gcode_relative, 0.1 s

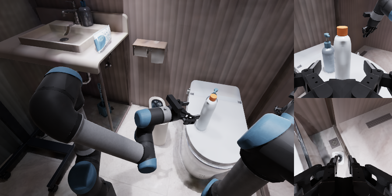R 556 -557 567, 43 -19 -88, -42 -91 -1, 21. L 394 -68 658, 63 -74 -24, -77 -64 -5, 85. Camera -196 -1 1234, 71 21 -67, 28 -96 0

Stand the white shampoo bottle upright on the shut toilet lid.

T2 G91 G1 X-0.3 Y0.2 Z0.4 A0.0 B0.0 C0.0 S85.0
